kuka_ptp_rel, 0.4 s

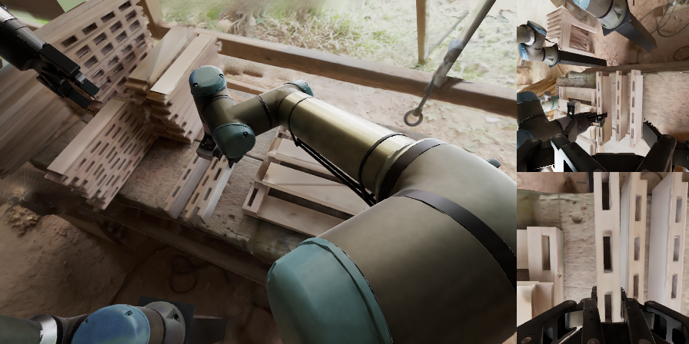R joints 124 -59 83 -117 -88 49, 481 202 120, 1 7 -100, 24 97 7, 28. L joints 109 -81 74 -60 -122 40, 438 450 398, -15 -60 -79, 19 76 -62, 87. Camera 78 -7 763, 50 14 -86, 15 -99 -7

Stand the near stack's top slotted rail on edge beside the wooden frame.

R: PTP_REL {A1 0.14, A2 2.61, A3 1.56, A4 -2.75, A5 -1.64, A6 0.18}
R: GRIP(0.2)
L: PTP_REL {A1 0.05, A2 0.12, A3 -0.04, A4 0.03, A5 0.08, A6 0.01}
L: GRIP(87.6)
